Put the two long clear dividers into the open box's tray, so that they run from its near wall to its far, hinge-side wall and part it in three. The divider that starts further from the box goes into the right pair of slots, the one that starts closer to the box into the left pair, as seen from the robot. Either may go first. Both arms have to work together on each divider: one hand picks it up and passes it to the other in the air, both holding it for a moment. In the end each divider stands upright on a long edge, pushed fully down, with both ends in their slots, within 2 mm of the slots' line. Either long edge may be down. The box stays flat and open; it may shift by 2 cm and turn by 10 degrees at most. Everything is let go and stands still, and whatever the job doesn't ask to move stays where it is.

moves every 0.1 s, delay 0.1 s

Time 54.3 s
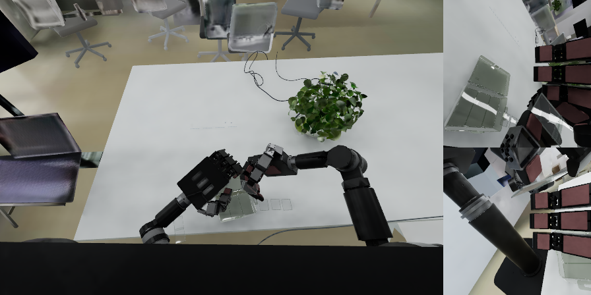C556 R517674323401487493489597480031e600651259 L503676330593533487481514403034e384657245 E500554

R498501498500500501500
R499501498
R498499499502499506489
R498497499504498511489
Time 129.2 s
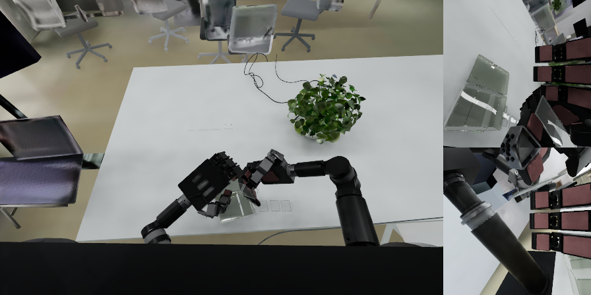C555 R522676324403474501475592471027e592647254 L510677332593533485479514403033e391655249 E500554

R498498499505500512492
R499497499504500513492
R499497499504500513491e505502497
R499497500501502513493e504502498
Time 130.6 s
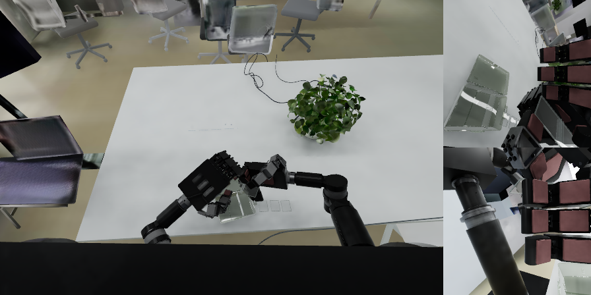C555 R521674323416445501447582478000e593647253 L510677332593533485479514403046e391655249 E500554

hold
hold
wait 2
L500500500500500500513
L500500500500500500513
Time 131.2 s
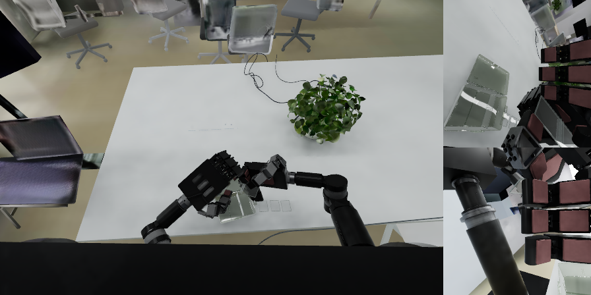C555 R521674323416445501447582478000e593647253 L510678332593533485479514403051e391655249 E500554

hold
hold
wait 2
L494500502
L489499504
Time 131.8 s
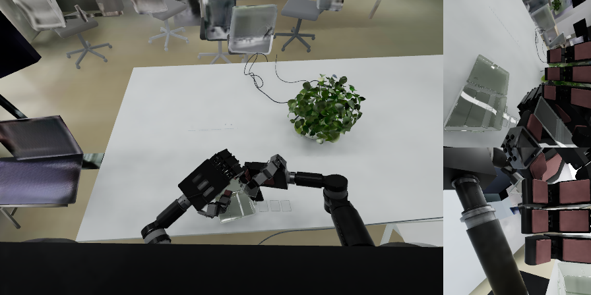C555 R521674323416445501447582478000e593647253 L509677332593533485479514403059e390655249 E500554

L487499505
L487500505
L487500504
L487499504
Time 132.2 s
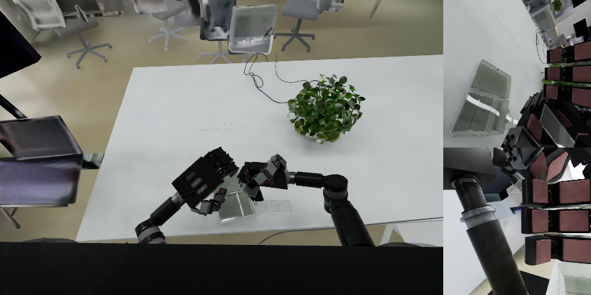C555 R521674323416445501447582478000e593647253 L504677334593533485479514403059e386655250 E500554

L486499505
L488500504
L489501505499499500500
L488501507
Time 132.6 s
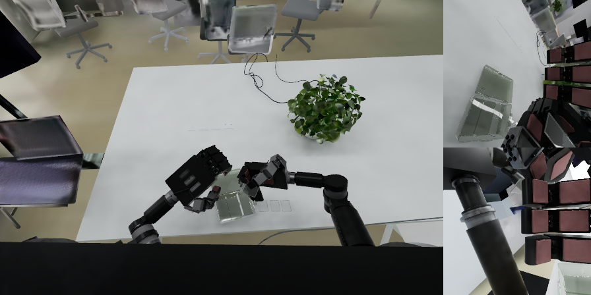C555 R521674323416445501447582478000e593647253 L499677336593533485479513403059e382654251 E500554

L488501507499499499500
L488501507498499499500
L488502507
Re505502498 L491501505499499499500
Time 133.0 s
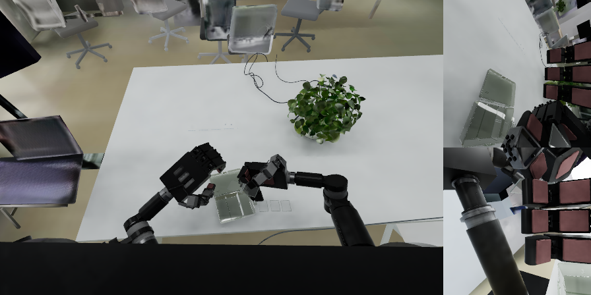C555 R521674323416445501447582478000e593647252 L493677339594531485481511403059e379654251 E500554

R499505500505502495500e503504490 L492504506496496497500
R497510500510504491500 L491507508493494495500
R496506499508503494500 L494505505494496496500
R496507498509503493500 L496506505492494495500
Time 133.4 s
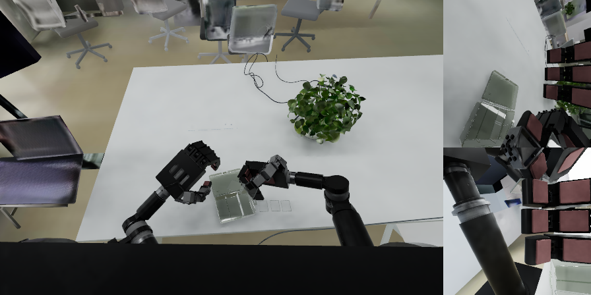C555 R521676324412452500453587487000e592648248 L490679342596526488487505401059e380654249 E500554

R495510499512504490500 L495509507489492493500e520504482
R494510498512504489500 L497510506488492492500
R494510498513504489500 L497510507488490492500
R494511498513504490500 L498510506488490492500
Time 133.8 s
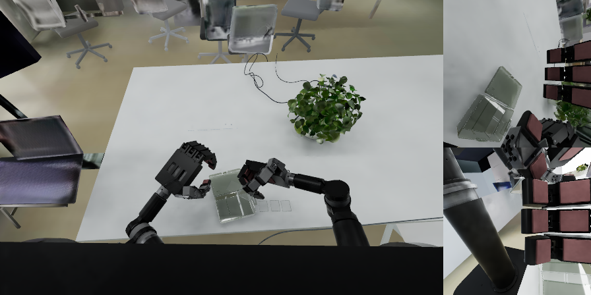C555 R519681324405468498468595506000e589649239 L488682345599515497499489401059e387655242 E500554

R493510497512504490500e502503475 L499511506487491491500
R493510497512504490500e504503475 L500511506487491491500
R494511497513504489500 L500510506488491492500
R493510497513504489500 L500510506487491491500
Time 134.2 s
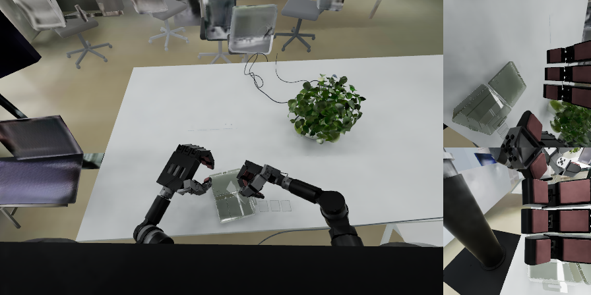C555 R517686324401486500486595526000e588650228 L488687348599503510510469405059e399655235 E500554

R492510497513504490500 L499510506487490491500
R492510497513504491500e506501478 L499510506488490492500
R491510496512504490500e509502481 L500510505487491491500
R492511496512504489500 L500510506487491491500
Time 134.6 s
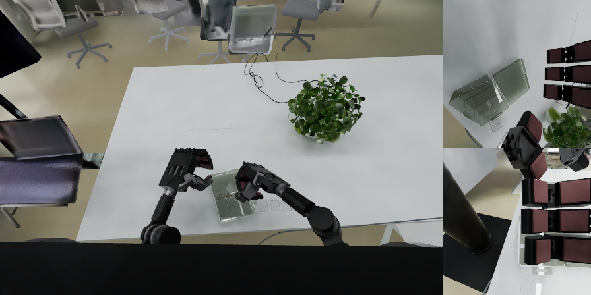C555 R515691324400503507506589545000e587649218 L487692351597494524518449416059e412652230 E500554

R492510496513503490500 L500510506487490492500
R492510496512503490500 L500510506487490491500
R492511496512504490500 L500510506488490491500e528487500
R491511496513504490500 L500509506488490491500e529485503
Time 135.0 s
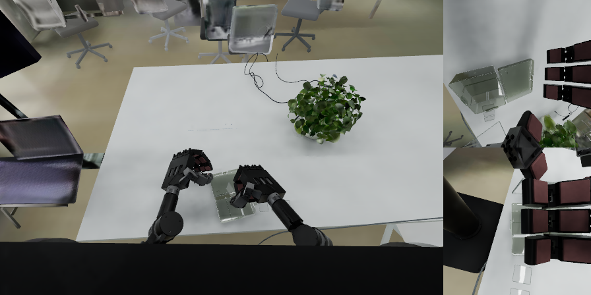C555 R513696324403519516525575561000e587648212 L487697354591490540523431431059e427646228 E500554

R492512495512503490500 L500508506487491490500
R491512495511503491500 L500510506487491491500
R492513496512504490500 L500510507487490491500
R494507497507502495500 L501505504493494495500
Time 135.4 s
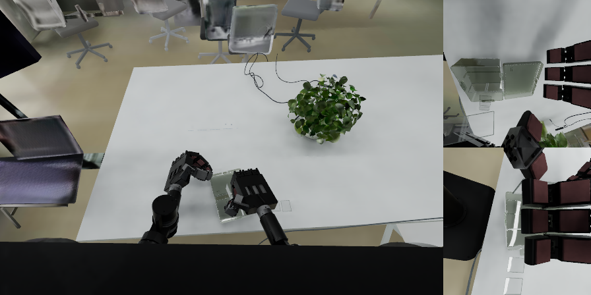C555 R511701324409532527541557571000e586647209 L487702356583489555522416450059e440639230 E500554

R494507497505501497500 L500497503499497496500
R496511498507502494500
R495510497505501495500
R496509498504501497500
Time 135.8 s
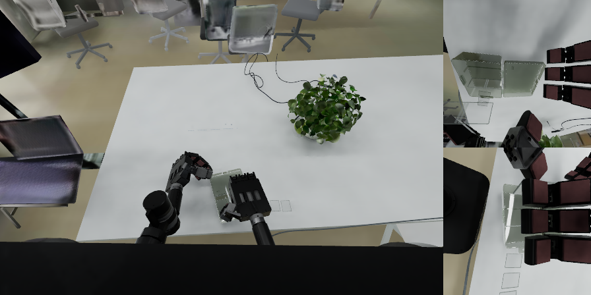C555 R509705324413537533548546575000e583647210 L487702357580488558521414454059e442638231 E500554

R497510498503501498500 Le494505499
R497510498503501499500 Le492506499
R497508498503501499500
R498507498502500498500
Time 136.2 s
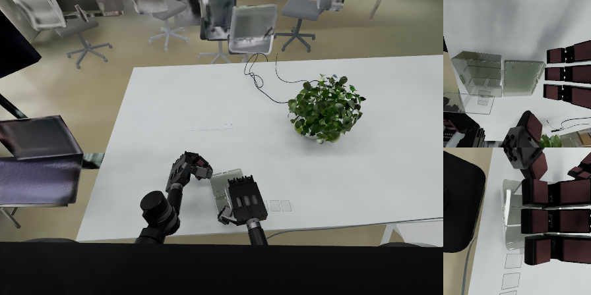C555 R509709323415539537551540576000e582647212 L487702357580488559520414454059e441638231 E500554

R498507499
R499507499
R499506499
R499505499 Le490507499
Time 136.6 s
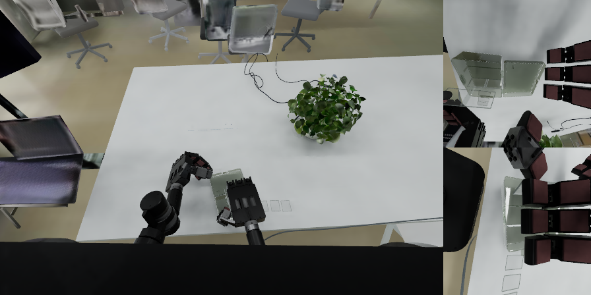C555 R508712323416540537552538577000e581647214 L487702357580488558521414454059e440639231 E500554

R500505499 Le488508499
R500505499
R499504499
R499503498
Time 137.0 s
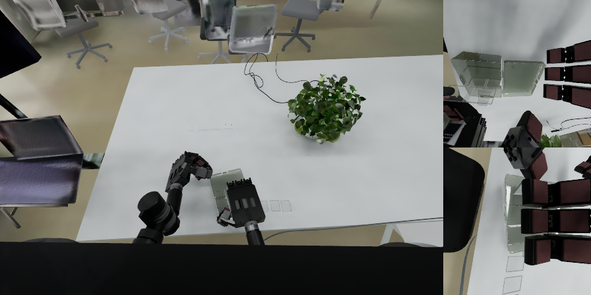C555 R508714323416540537552538577000e581647215 L487702357580488559520414454059e438640231 E500554

R500503498 Le487509500
R500503499 Le485510500
R500503499
R499503499
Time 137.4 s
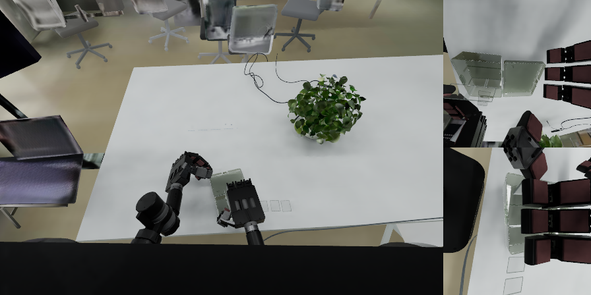C555 R508715323416540537552538577000e581647216 L487702357580488559521414454059e435642231 E500554

R499503499
R500503499e505504505 Le484510501
R500503499e505504505 Le482511502
R499503499
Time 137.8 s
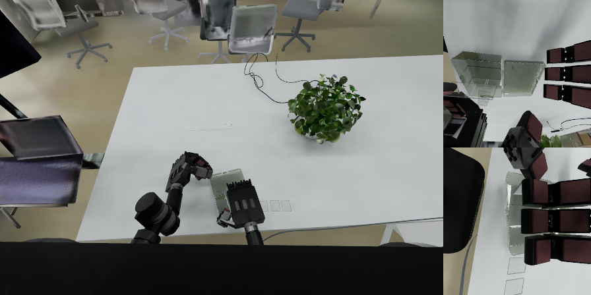C555 R508716323416540537552538577000e581648217 L487702357580488559521414454059e433644231 E500554

R500503499
R500502499
R500502499 Le483509503
R500503499 Le482510504
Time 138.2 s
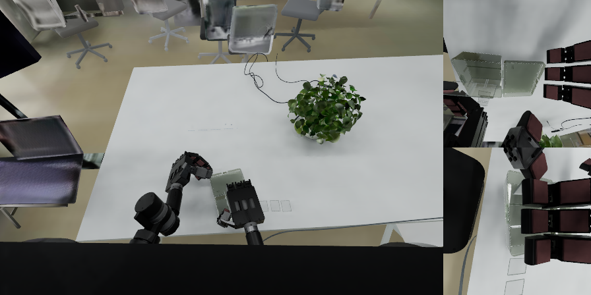C555 R508717323416540537552538577000e582648218 L487702357580488559521414454059e431645231 E500554

R500502499
hold
hold
hold
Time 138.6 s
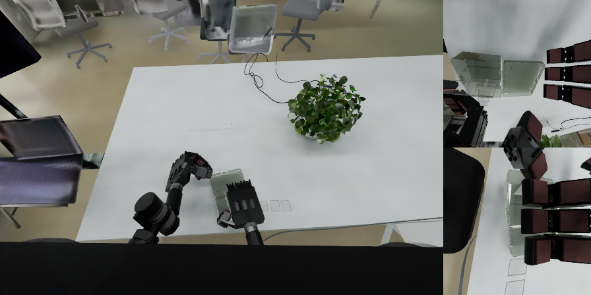C555 R508717323416540537552538577000e582648218 L487702357580488558521414454059e428646232 E500554

hold
hold
hold
hold
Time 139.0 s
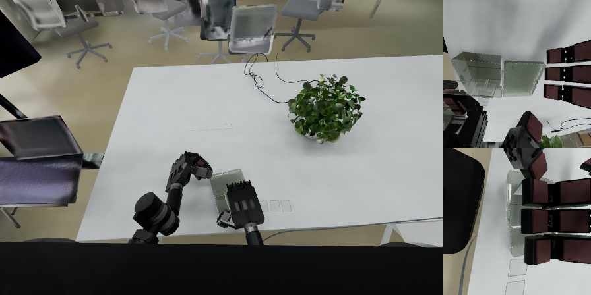C555 R508717323416539537552538577000e582648218 L487702357580488558521414454059e427647232 E500554

hold
R500504501499501500500
R501507502
R500505503498501500500
R500505503
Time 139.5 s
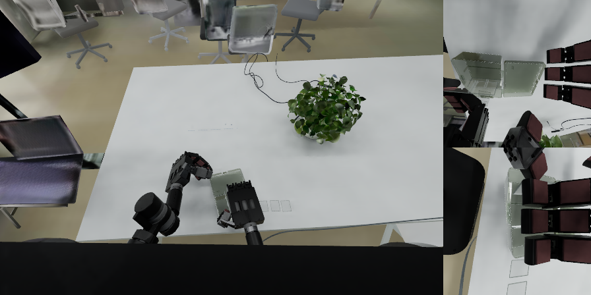C555 R508719324416540537552539576000e581648220 L487702357580488558521414454059e427647233 E500554

R500505502499501500500
R501505502498502499500
R501504502
R500503501
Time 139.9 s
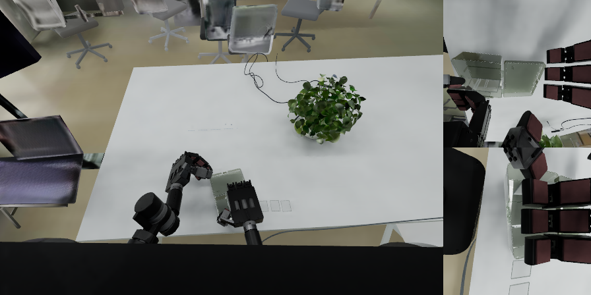C555 R508721325417541538554540574000e579647221 L487702357580488558521414454059e427647233 E500554

R500504500
R500504500
R499503500
R499503500
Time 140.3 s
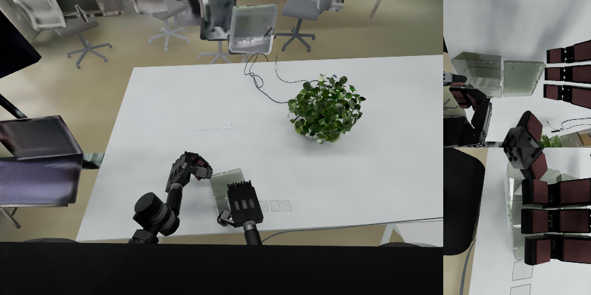C555 R509722325417541538554541573000e579647222 L487702357580488558521414454059e427647233 E500554

R500503500
hold
R500502500
R500502500
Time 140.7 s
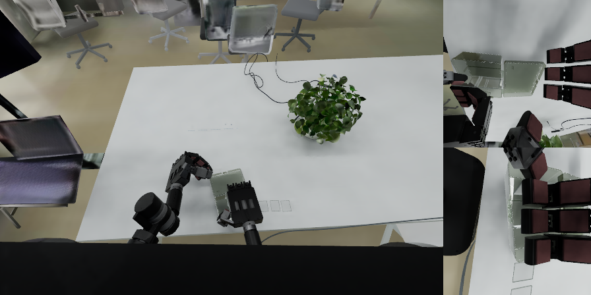C555 R508723325417541538554541573000e579647223 L487702357580488558521414454059e427647233 E500554

R500502500
R500503500
R499503500
R499502500
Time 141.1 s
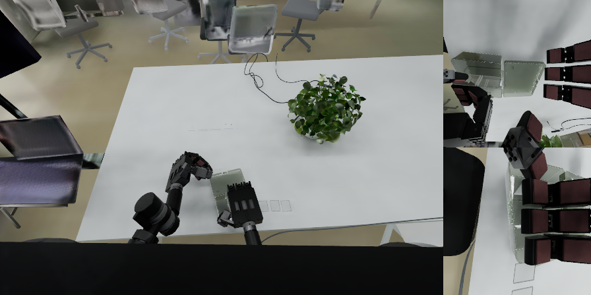C555 R508724325417541538554541573000e579647224 L487702357580488558521414454059e427647233 E500554

R500502500
R500503500e504503504
R500502500e504503504
hold
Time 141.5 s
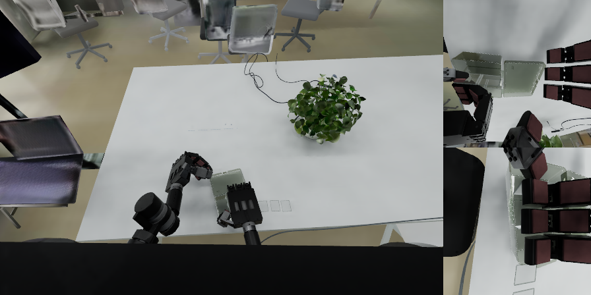C555 R508725325417541538554541573000e579648225 L487702357580488558521414454059e427647233 E500554

hold
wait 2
R500502500
R500503500
R500502500
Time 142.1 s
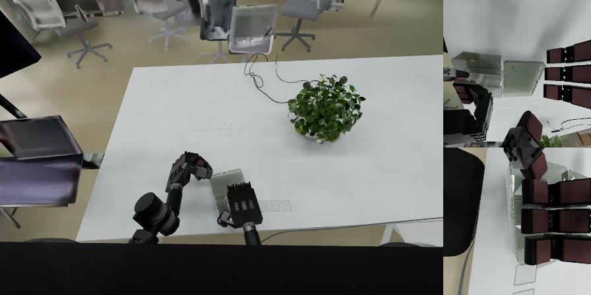C555 R508726325417541538554541573000e579648226 L487702357580488558521414454059e427647233 E500554

R500502500
R500503500
R499502500
R499502500
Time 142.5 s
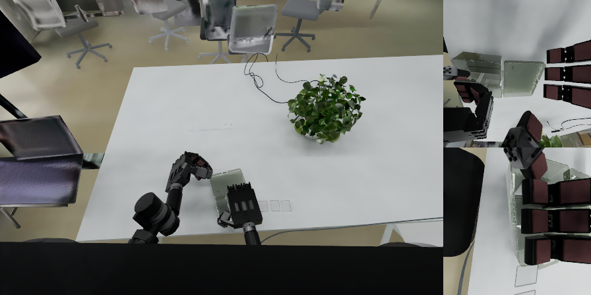C555 R509727325417541538554541573000e579648227 L487702357580488558521414454059e427647233 E500554

R500503499
R500503500
R500502500
R500501500
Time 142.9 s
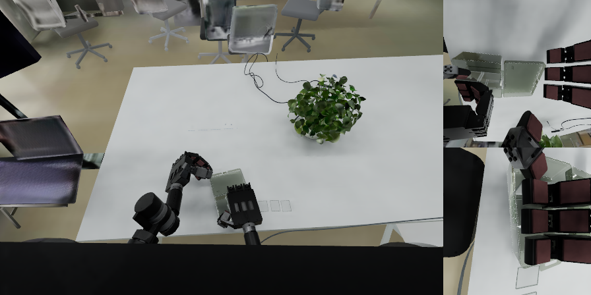C555 R508728325417541538554541573000e579648228 L487702357580488558521414454059e427647233 E500554

hold
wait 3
R499501499500500498500
R499502499501500496500
R499502500501500496500
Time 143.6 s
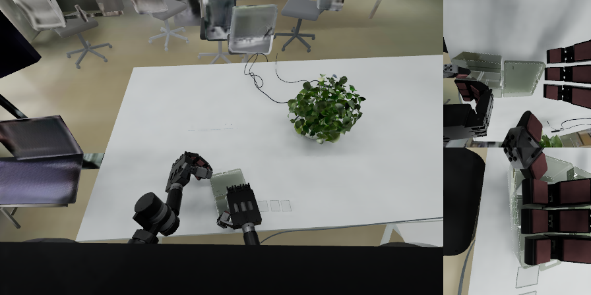C555 R508728325418543538555539574000e578647228 L487702357580488558521414454059e427647233 E500554

R500502500501500495500
R501497498502500494514
R502493496502500492507
R501490497501500494500
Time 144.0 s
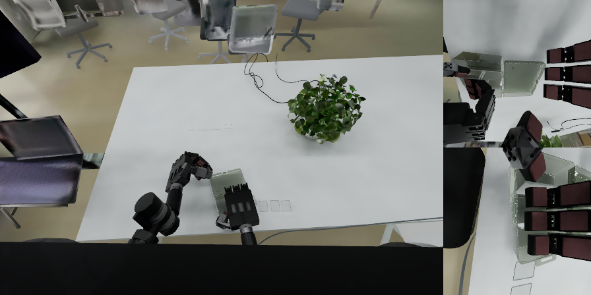C555 R509727324422549539558532575008e576646228 L487702357580488558521414454059e427647233 E500554

R500488498501500497500
R501487499
R500488500500500498505
R500494500500500498505
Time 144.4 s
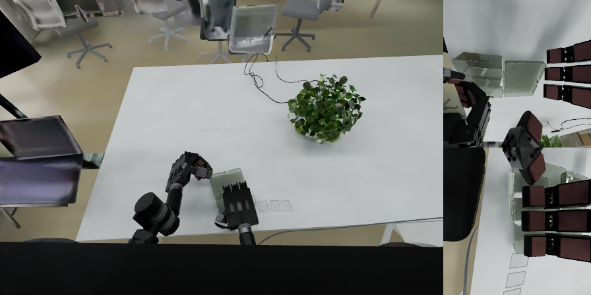C555 R509722324425552540560529575006e576646223 L487702357580488558521414454059e427647233 E500554

R500499499
hold
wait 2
R498501505499499499500 L496500500
R495502510498497499500 L492499500
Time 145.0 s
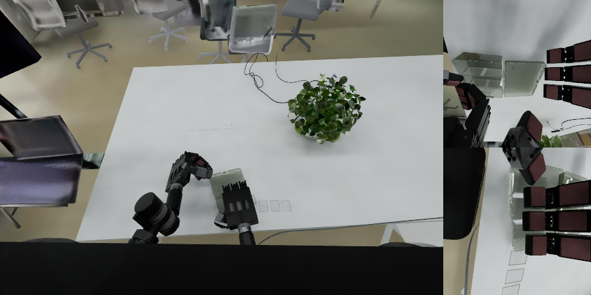C555 R509721324425553539560528575008e576646223 L487702357580488558521414454059e427647232 E500554

R494502513498497499500 L491499500
R494502513497497499500 L491499500e484507500
R494502512497497500500 L491499499e481508500
R496504509 L489498500
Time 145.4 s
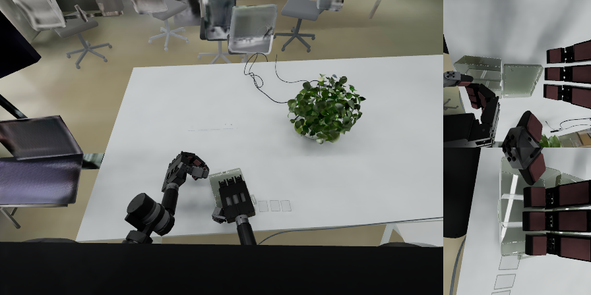C555 R506722329424556533556531577008e576646227 L483701357580488559521414454059e423648232 E500554

R497506506499499499500 L489499500
R497506505 L490499500
R498506504499499500500 L491499500
R498505503 L492499500e486505501
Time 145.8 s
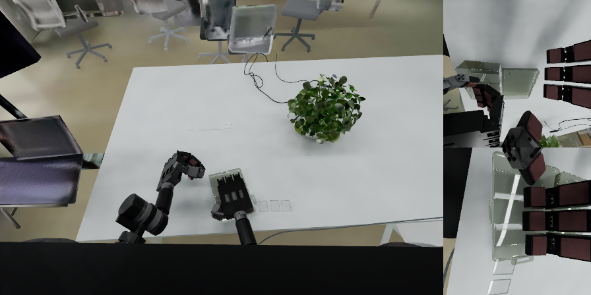C555 R505724332423556531555532577008e575646232 L478700357580488558521414454059e419650231 E500554

R500503502 L493499500e485505502
R500502501 L494499500
R500502500 L494500500
R500502500 L494500500
